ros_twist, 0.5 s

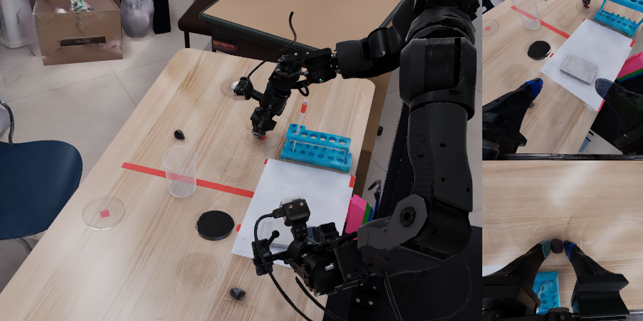R 339 -180 18, 30 -2 -95, -6 -100 1, 23. L 189 194 89, 47 -67 -57, -82 -57 -1, 91. Camera 77 856 912, 21 -70 -68, -96 -29 1

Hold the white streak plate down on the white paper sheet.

right_twist: {linear: {x: 0.000, y: 0.001, z: 0.001}, angular: {x: 0.00, y: -0.01, z: 0.00}}
right_gripper: {position: 0.048}
left_twist: {linear: {x: 0.000, y: 0.000, z: 0.000}, angular: {x: 0.00, y: 0.00, z: 0.00}}
left_gripper: {position: 0.093}
